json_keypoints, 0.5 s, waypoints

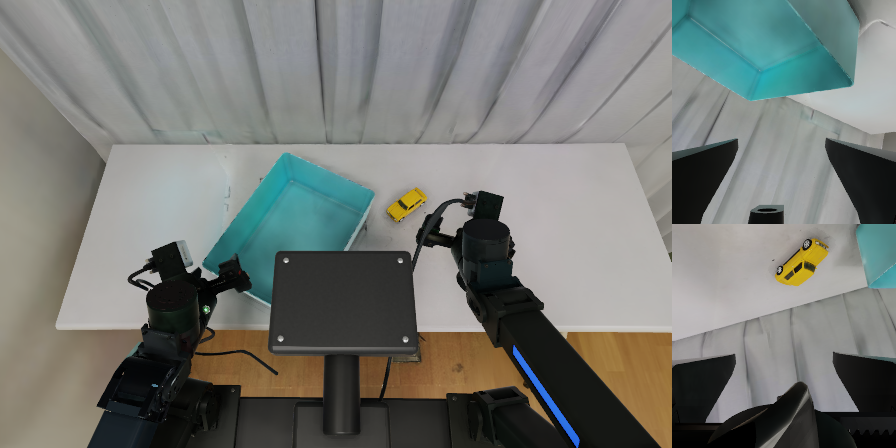R 336 -204 207, 81 2 -58, 14 97 22, 84. L 233 228 222, 83 0 -55, -23 91 -35, 76. Camera 2 0 875, 44 3 -90, 3 -100 -1
{"right": {"points": [238.8, -206.2, 276.6, 329.1, -254.7, 195.2, 343.6, -153.9, 218.2]}, "left": {"points": [133.3, 228.9, 288.3, 222.0, 272.0, 204.8, 244.3, 184.7, 238.7]}}

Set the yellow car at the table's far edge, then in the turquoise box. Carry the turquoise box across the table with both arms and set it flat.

{"right": {"points": [318.7, -185.8, 264.4, 367.2, -231.8, 152.0, 407.2, -139.5, 179.9]}, "left": {"points": [152.9, 218.5, 291.6, 204.0, 252.3, 178.5, 249.9, 180.6, 216.0]}}
